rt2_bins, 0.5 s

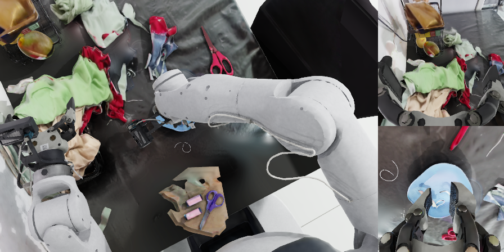R 456 4 69, 3 16 -99, 99 12 5, 26. L 557 238 320, 95 -16 -26, -16 -99 1, 121. Camera 302 11 1107, 9 -5 -99, -45 -89 0

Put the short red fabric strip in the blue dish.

0 139 156 126 142 133 63 200 128 128 128 128 128 128 0
